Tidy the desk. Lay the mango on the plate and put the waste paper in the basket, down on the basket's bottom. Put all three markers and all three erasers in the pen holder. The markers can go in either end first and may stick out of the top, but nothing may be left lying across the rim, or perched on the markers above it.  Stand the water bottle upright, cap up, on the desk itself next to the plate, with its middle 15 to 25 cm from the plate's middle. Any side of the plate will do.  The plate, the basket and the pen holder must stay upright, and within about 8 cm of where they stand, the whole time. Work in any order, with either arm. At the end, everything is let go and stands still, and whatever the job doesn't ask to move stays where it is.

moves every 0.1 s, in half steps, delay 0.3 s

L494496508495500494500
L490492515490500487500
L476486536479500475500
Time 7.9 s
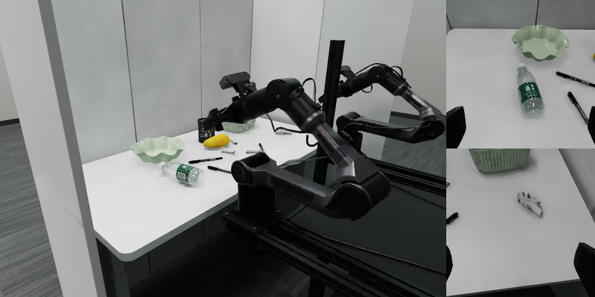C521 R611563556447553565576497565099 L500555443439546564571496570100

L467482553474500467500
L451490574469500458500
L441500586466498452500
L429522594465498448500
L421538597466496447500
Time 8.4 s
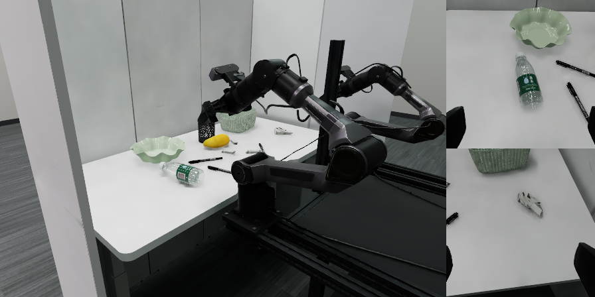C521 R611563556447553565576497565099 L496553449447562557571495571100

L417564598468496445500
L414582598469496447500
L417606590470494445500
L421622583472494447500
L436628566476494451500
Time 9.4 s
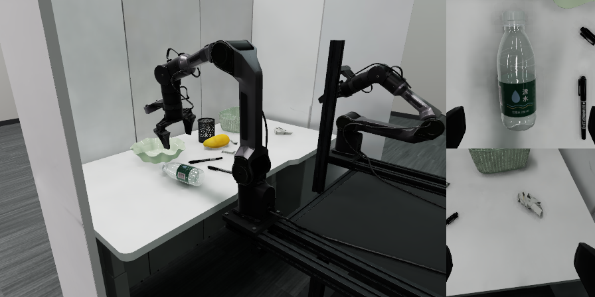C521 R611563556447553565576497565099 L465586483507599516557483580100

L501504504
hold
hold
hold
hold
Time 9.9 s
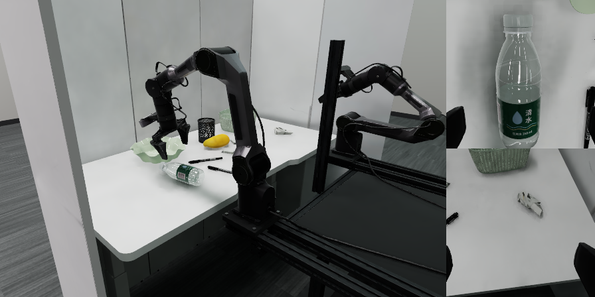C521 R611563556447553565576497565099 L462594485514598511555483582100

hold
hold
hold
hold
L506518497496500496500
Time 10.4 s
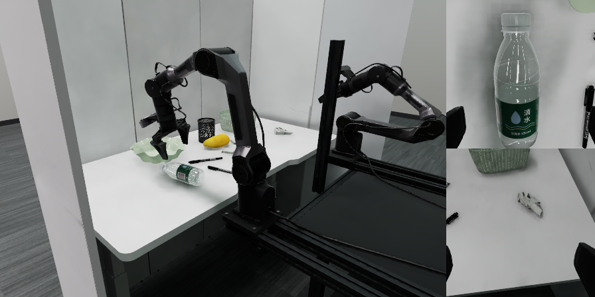C521 R611563556447553565576497565099 L463594486516598511555482582100

L510536496493500490500
L514560495489502486500
L519576493485504481500
L517578495489504486500
L514576498493502490500
L508564500
L507558502
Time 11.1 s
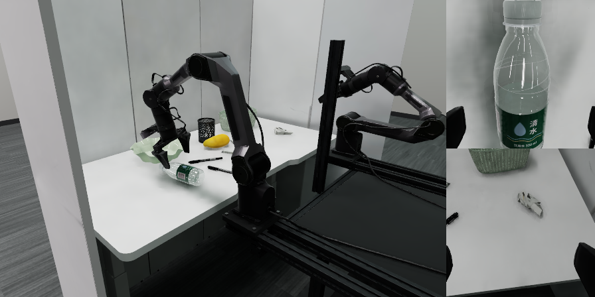C521 R611563556447553565576497565099 L464604484524597505553482583100

L507546502
L507538502
L507522502500500503460
L507508502500500503460
L507502499500502500460
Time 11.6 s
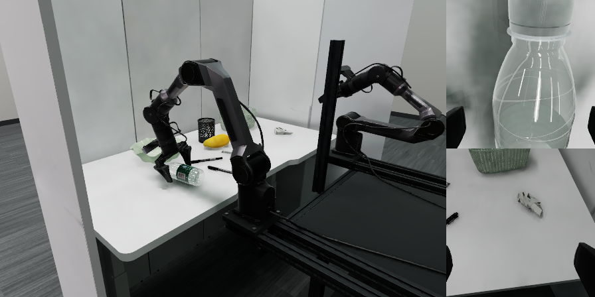C521 R611563556447553565576497565099 L465616484527596503553482583100

L507502499500500500460
L506502497499500501460
L504502496499500501460
L506502497499500501460
L506502497
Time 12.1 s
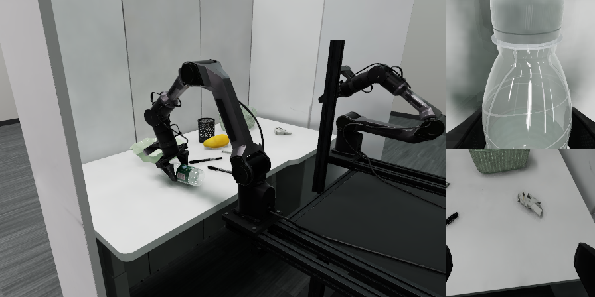C521 R611563556447553565576497565099 L466617485527596503553482583060

L506502497
L506502497
L506502497
L506502497
L503502497
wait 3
L501482499
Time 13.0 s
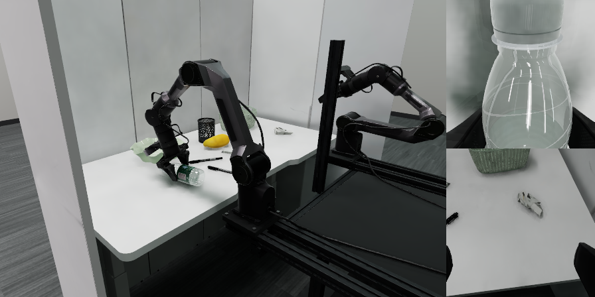C521 R611563556447553565576497565099 L466617485527596503553482583060

L501464499
L497428503504500504490
L490394507508498509490
L463364522522492529490
L434348535534486548490
L395358544543482566490
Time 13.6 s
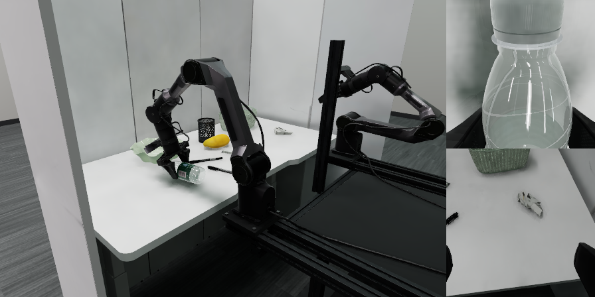C521 R611563556447553565576497565099 L467613484526597503554483583060

L363374550550478579490
L334396552551478586490
L320412546548478586490
L316428536546482589490
L312434531544484590490
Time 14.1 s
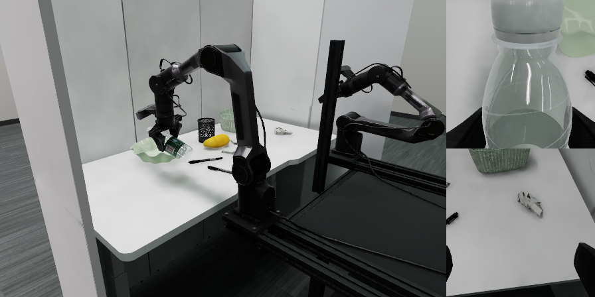C521 R611563556447553565576497565099 L452590491490596526553483583060

L327448523540488589490
L342456517534490586490
L374464509530494579490
L397468504528498573490
L424478501525500564490
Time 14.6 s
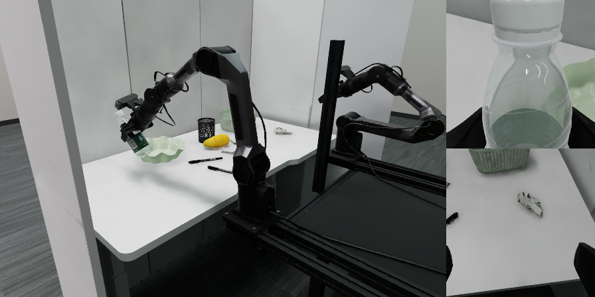C521 R611563556447553565576497565099 L419585498440566545551489585060

L439486497524500557490
L458502496519500543490
L470514498515500533490
L477516499511500523490
L480512502508500520490
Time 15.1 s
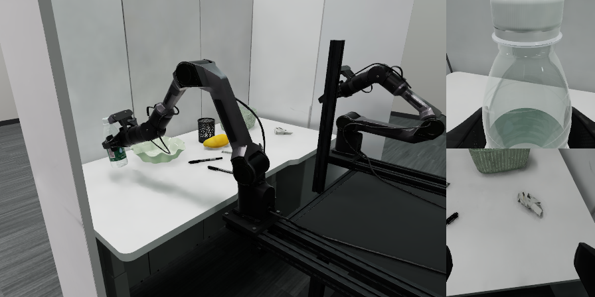C521 R611563556447553565576497565099 L404592497421534550553497585060

L480498502508498517490
L483506500505498511490
L484504498503498506490
L487504498
L487504498
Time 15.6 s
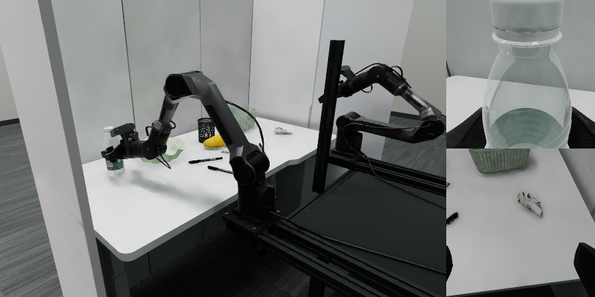C521 R611563556447553565576497565099 L402599498418523552554499584060

L487504498
L487502498
L487502498
L489502497
L489502497
L489502497
L487502495
L489502497
L489502497
L489502497
L489502497
L490502495
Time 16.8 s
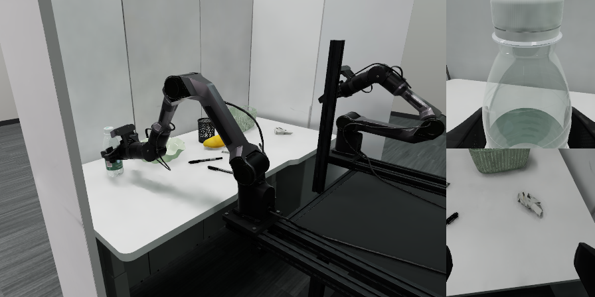C521 R611563556447553565576497565099 L402599498418522553554500584060

L492502497
L493502496
L493502496
L493502496
L493502496
L493502496
L496502496
L497502497
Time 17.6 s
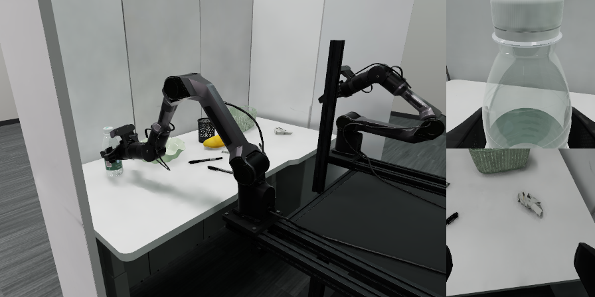C521 R611563556447553565576497565099 L401599498418521553554500584060

L497502497
L497502497
L499502496
L499502496
L499502496
L499502496
L500502497
L499502496
hold
L500502497500500500540
L500502497500500500540
L500502497500500500533
L503494503501500501514
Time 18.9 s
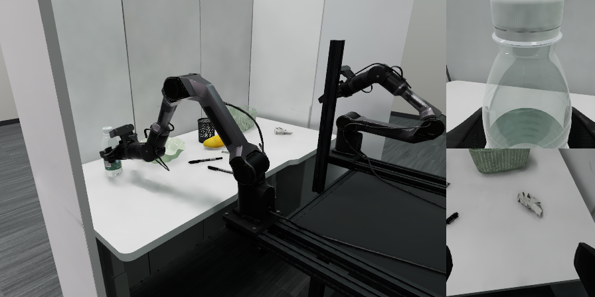C521 R611563556447553565576497565099 L401599498418521553554500584062

L503490506
L503490506
L504490507
L504490507
L517486498
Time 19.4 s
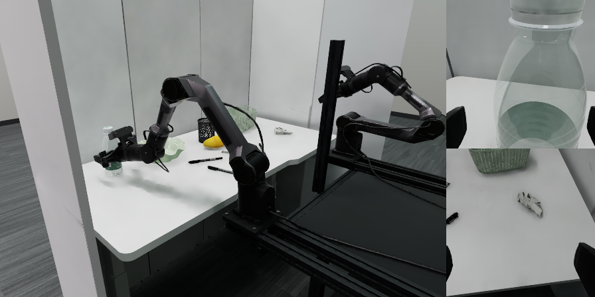C521 R611563556447553565576497565099 L400601497417522552553500585098

L530484491
L552472476
L566450468
L582424458503502506500
L593408453501502507500
L601402493486516505496
L605402536470530503500
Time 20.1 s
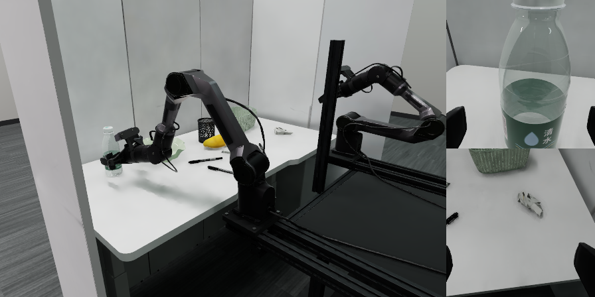C521 R611563556447553565576497565099 L409600491418525551553500585098

L588432596453544503493
L573464635442552503495
L558484657439556505493
L555486663442556508495
L562492659443556510494
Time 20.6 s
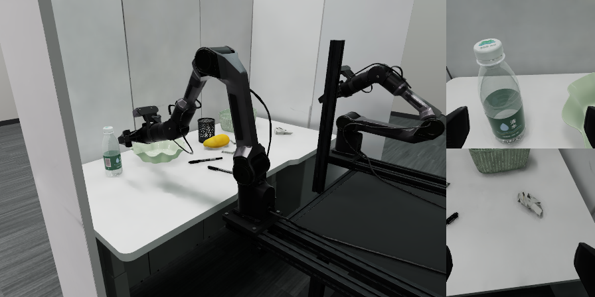C521 R611563556447553565576497565099 L426584495426534558565513575092

L572504655443558510495
L585508648445558511500
L595508641446560513500
L610510628446560515500
L620510618447562517500
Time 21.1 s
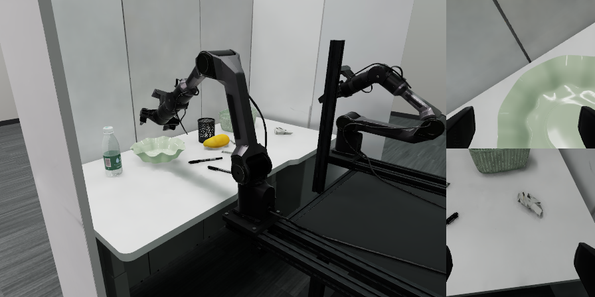C521 R611563556447553565576497565099 L437584528449558564586540532083

L634512601447562517500
L643514590449564518500
L654516569450566520500
L658518554451566518500
L653518531454562519500
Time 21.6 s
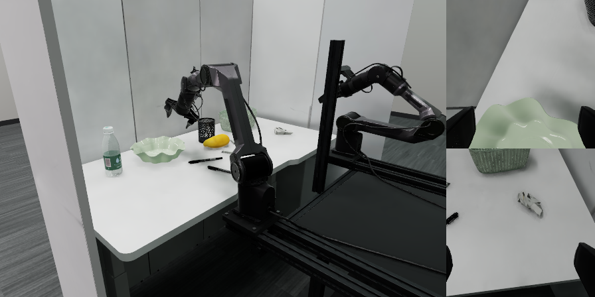C521 R611563556447553565576497565099 L459588554470577556584550476083

L645516517458558517500
L616510503467546515500
L591502497474536511500
L551496496487522507500
L524490496496512504500
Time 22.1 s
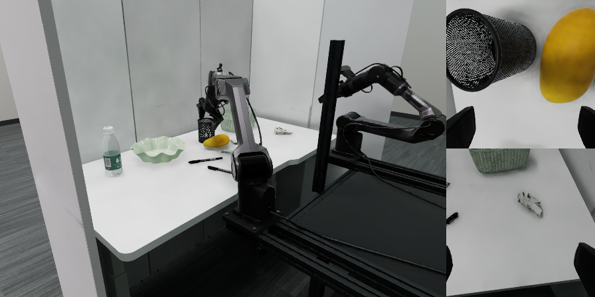C521 R611563556447553565576497565099 L489594564482590539557542429083

L511488500
L508488500
L508486500
L508488500
L508488500
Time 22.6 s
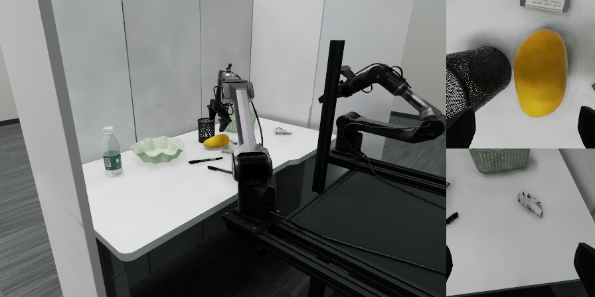C521 R611563556447553565576497565099 L497595563483593533547537419083

L508488500
L508488500
L508486500
L508488500
L508488500
L508488500
L508506506500504500500
L505524511497508500500
L504550516496510501500
L501570516494510500500
L498574516497508500500
L498566518
L501552518
L502546514
L505538511
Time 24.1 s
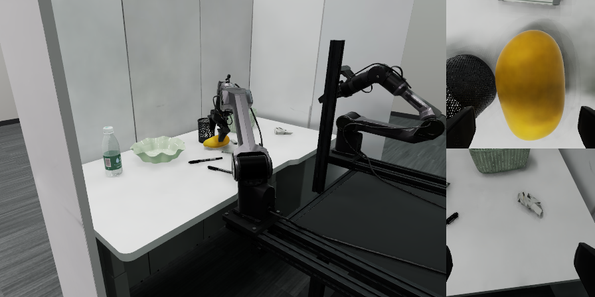C521 R611563556447553565576497565099 L496608565484594529541533415083

L504532510
L504514507503500497460
L504498504503498497460
L504498504501498499460
L504498504501500499460
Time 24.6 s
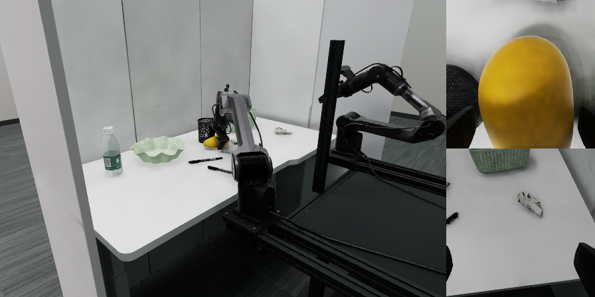C521 R611563556447553565576497565099 L496617567484594530541534415076

L504496504503498497460
L506496503501498499460
L506496503
L506496503
L506496503
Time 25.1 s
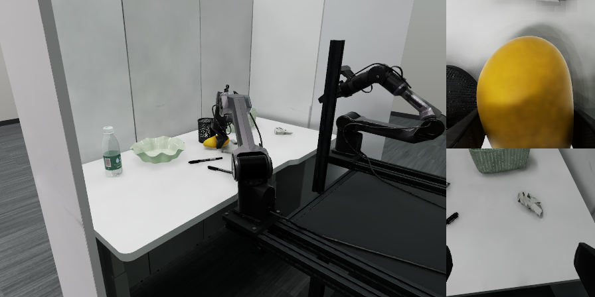C521 R611563556447553565576497565099 L496618567484594530541534415064

L506496503
L504496502
L504498502
L504498502
L504498502
L504498502
L506480500
L504460499
L503426497504502499490
L500394497508502500490
L469366488514496500490
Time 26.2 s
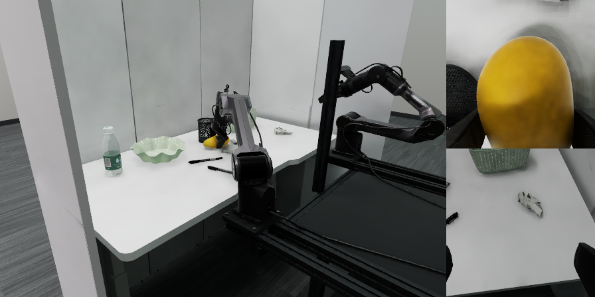C521 R611563556447553565576497565099 L496617567484594530542534416064

L436350478517488503490
L394378457513478502490
L359414435504470502490
L342458418497464500490
L343486409493462498490
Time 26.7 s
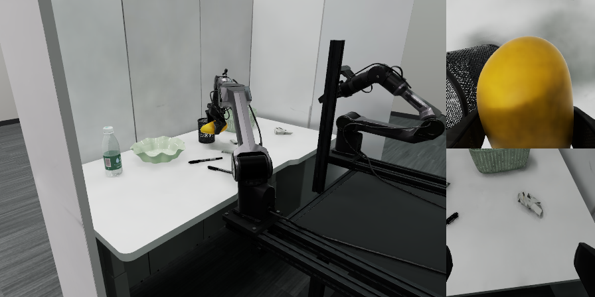C521 R611563556447553565576497565099 L491597565483592535545539419064

L355504408492464497490
L365514407492464494490
L382524410492468494490
L396528416492470494490
L417540427490476493490
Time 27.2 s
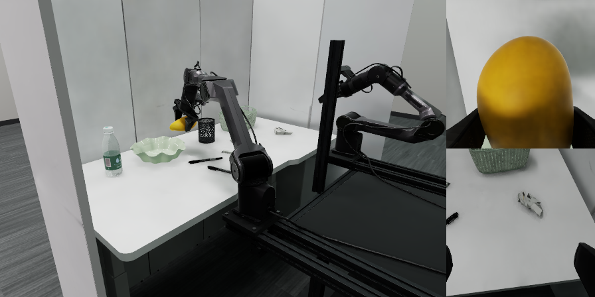C521 R611563556447553565576497565099 L458593549475593526564536433064

L431552439490478493490
L459570459489486491490
L478578480489492491490
L492570494492496494490
L496556501495498494490
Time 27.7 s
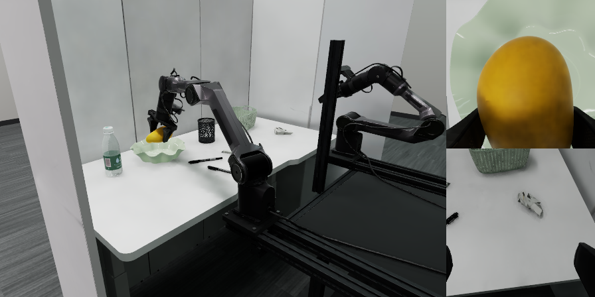C521 R611563556447553565576497565099 L438601533474595515578530444064

L496538504
L494526505
L496512504
L494500505
L496498507
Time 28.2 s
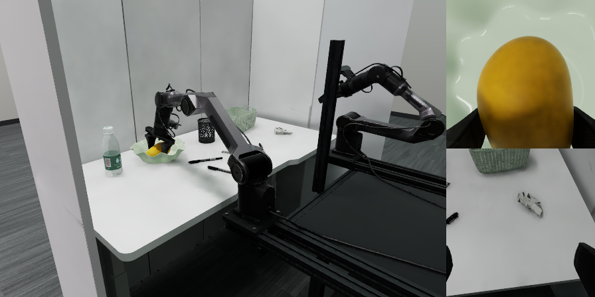C521 R611563556447553565576497565099 L437616531479597507580522444064

L497498506
L496498504
L496498504
L496498504
L497498506
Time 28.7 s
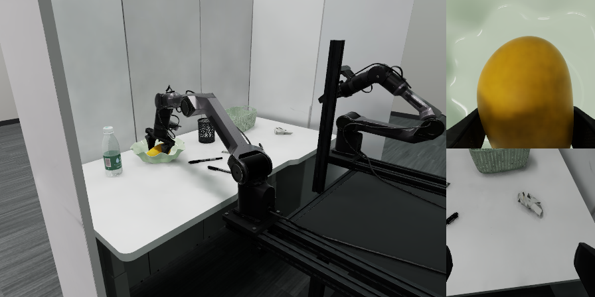C521 R611563556447553565576497565099 L437616531479597507580522445064

L497498506
L498498504
L497498503
L497498503
L497498503
L497498503
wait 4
R491490503497496494495 L500500500500500500522
R484482504493490490495 L500500500500500500522
R460466510485480478486 L500500500500500500517
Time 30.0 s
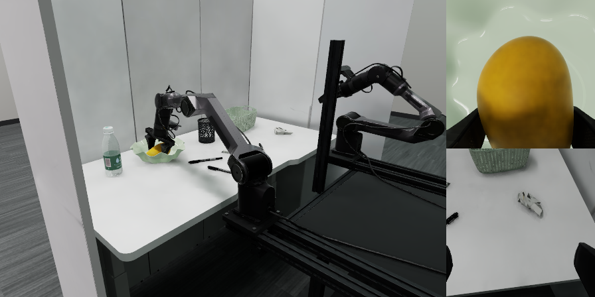C521 R611563556447553565576497565099 L436616532478597509580523445064

R440456515480472470488
R412456523477466461480
R390462527477462455485
R369480527479460454479 L503484497
R355498521477458453485 L506466497
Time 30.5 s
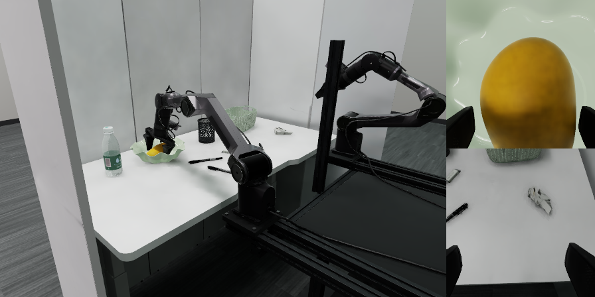C521 R604558557447566554568495573080 L436616532478597509580523445084

R348524514480458453479 L509436495504502504500
R343542505480458453485 L510406493508502506500
R346566491483460456492 L515374483515494508500
R351580482484462457500 L518358475520488506500
R364600469486464459500 L527350455528476504508
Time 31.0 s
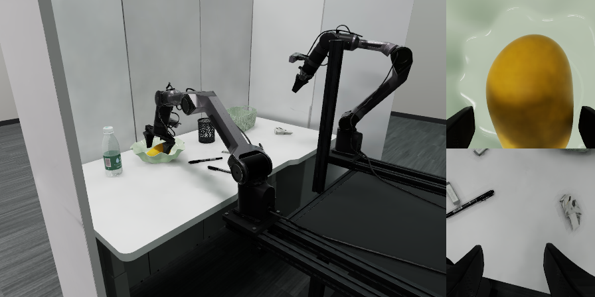C521 R576556563462588528542489590044 L437612531477597510580524445084

R374606462487466460500 L534346443534468501508
R388620454488466461500 L545354425537460498511
R400628446490468463500 L549362412538456497508
R420628444490470466500 L559380400541454494500
R434624444491474470500 L568394392543454493500
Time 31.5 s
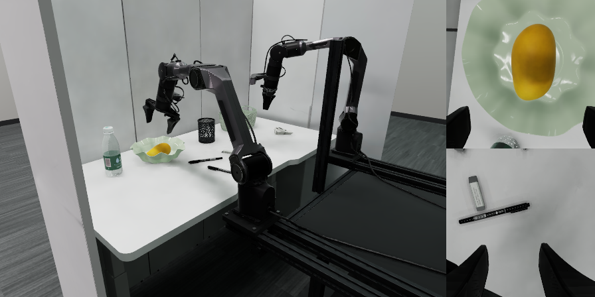C521 R546576558487599510513491599040 L443582524473594522585534461093

R456598453494480476500 L578416385544452491500
R471574461495484480500 L584432379546452490500
R487540477497490489500 L591458375547450489500
R495516489497494494500 L596476374548450487500
R500502494 L598504377551450484500
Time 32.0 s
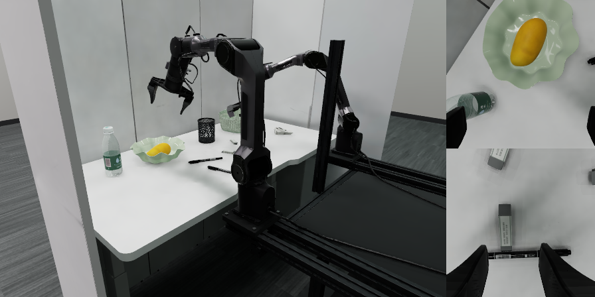C521 R531602548508600504494496600040 L457559501466586537593536501098

L597524381554450485500
L588546395551452484500
L579558409550456486500
L557554435540466490500
L538544456531474492500
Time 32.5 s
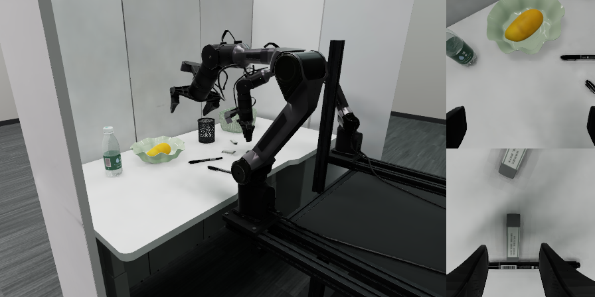C521 R529605546510599503491497600040 L478558473458575552588519544098

L516520479520486495500
L504506493510494499500
hold
L499496501
L499496501
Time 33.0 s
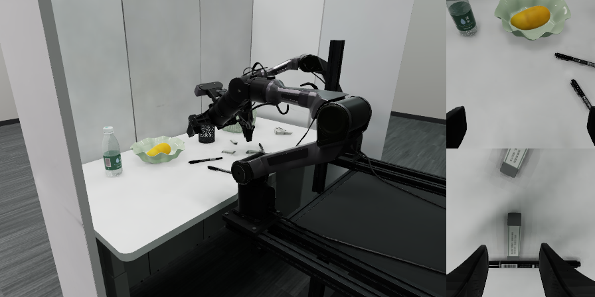C521 R530605546511599503490498600040 L488568461451565559577500564098

hold
L499496501
hold
L497496500
L497496500
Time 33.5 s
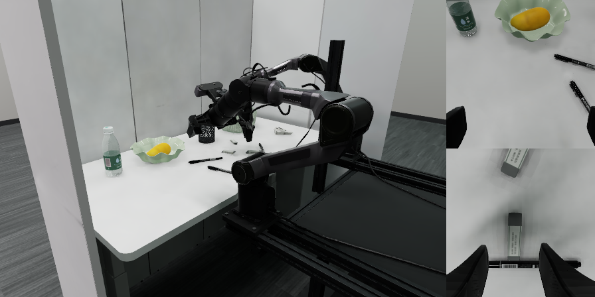C521 R530605546511599503490498600040 L488567461451564559577499564098

hold
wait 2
R506522503500502494500
R511542503499504487500
R514562503499506484500
R515572505499508482500
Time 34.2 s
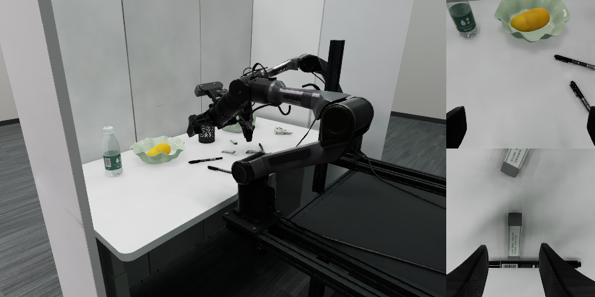C521 R530605546511599503490498600040 L488567461451564559577500564098

R511568506499506487500
R507562507499506493500
R500548508
R501540507
R504528507501504501460
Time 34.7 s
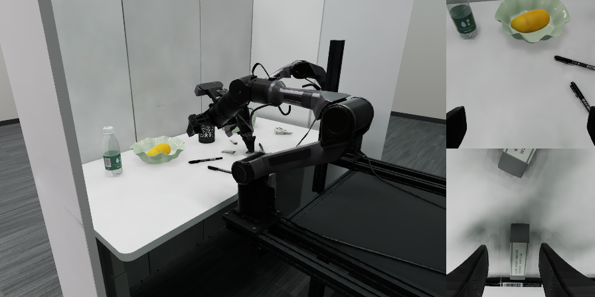C521 R533618545523597502491501600040 L488567461451564560577500564098

R504526507500504500460
R507524502500502497476
R507522504501502499486
R506520503501502499486
R508520503500502497486
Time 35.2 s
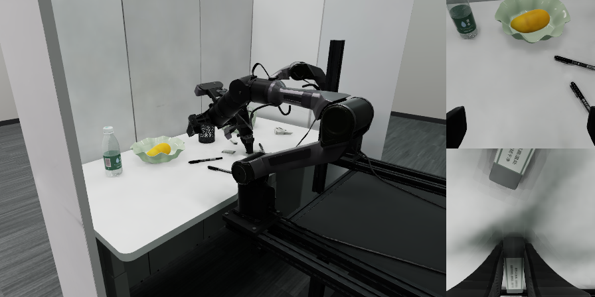C521 R532620546522598501493501600015 L488567461451564560577500564098

R508520503
R508520503
R508520503
R508520503
R508520503
R507518504
R507518504
R508518503
R507518502
R507518502
R507518504
R507518504
R508518503
R507518502
R507502502
R506486503
R497458506503502506490
R486428511502504514490
R450404528503510533490
R415388547506518547490
R386386569505524558490
R373386581505528564490
R373386590507530565490
R378384596507530565490
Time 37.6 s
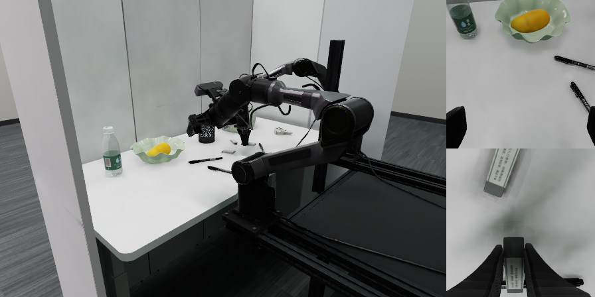C521 R524610550509600502497498600015 L488567461451564560577500564098

R388384600507530565490
R397388603508528564490
R415398597507526557490
R431406587507522551490
R451420568506518541490
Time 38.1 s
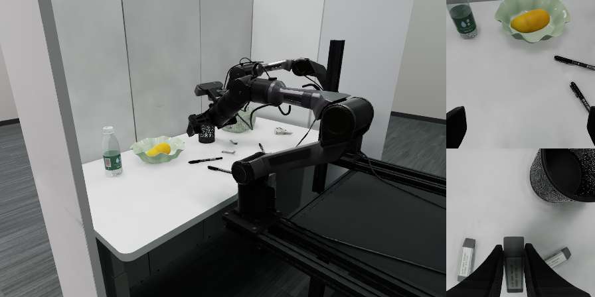C521 R500592568468594509518497598015 L488567461451564560577500564098

R463430554506514533490
R476446533505508523490
R487458518502504514490
R493466510501502510490
R496468507503502509490
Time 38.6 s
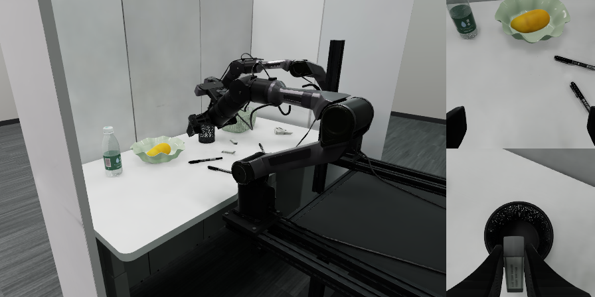C521 R488581583446582518531500595015 L488567461451564560577500564098

R496468507503502509490
R497468508503502509490
R497470508501502507490
R498470507501502507490
R498470507501502507490
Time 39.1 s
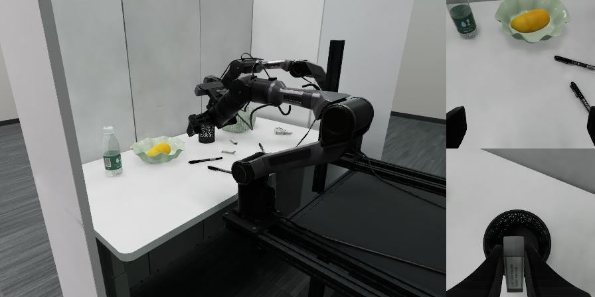C521 R487580583444581518532501595015 L488567461451564560577500564098

R498470507503502506490
R498470507503502506490
R498470507501502507490
R498470507501502507490
R488472511504502513490
R478474515508502520490
R467476517511502529490
R460476519513502534490
R466490519512502533490
R471506516511502529490
R481524512508500520490
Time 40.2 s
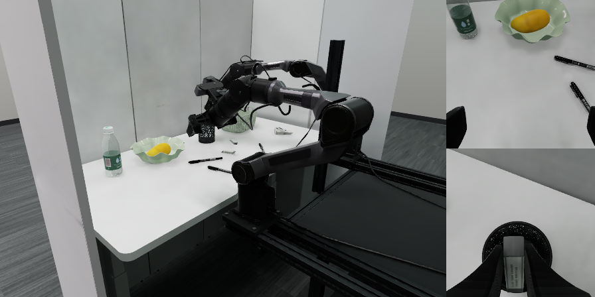C521 R484581584438576521532501595015 L488567461451564560577500564098

R490534510505500514490
R494532508503502509490
R495526510504502507490
R495512510504502507490
R495504510504500507490
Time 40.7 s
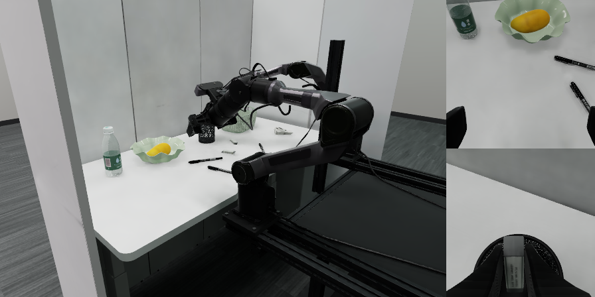C521 R480590585430567523532501595015 L488567461451564560577500564098

R495490510504500507514
R495480510504500507511
R497474508503502506507
R498478507
R498478507
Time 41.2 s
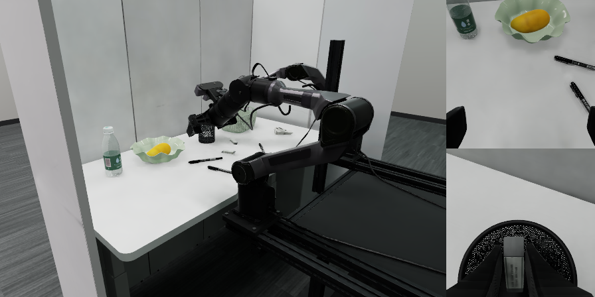C521 R480597585429566524532501595021 L488567461451564560577500564098

R500478508
R498478507
R498478507
R500478508
R500478508
